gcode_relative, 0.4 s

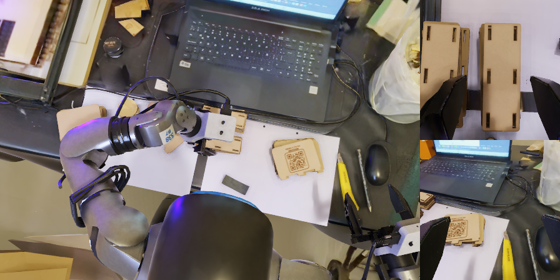R 165 -272 149, 88 39 -26, 39 -92 -6, 82. L 224 32 43, -1 -52 -85, -100 -3 3, 58. Camera 103 27 761, 16 3 -99, 21 -98 1

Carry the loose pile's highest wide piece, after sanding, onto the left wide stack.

T2 G91 G1 X0.8 Y15.0 Z9.5 A1.1 B-0.4 C-6.0 S81.3
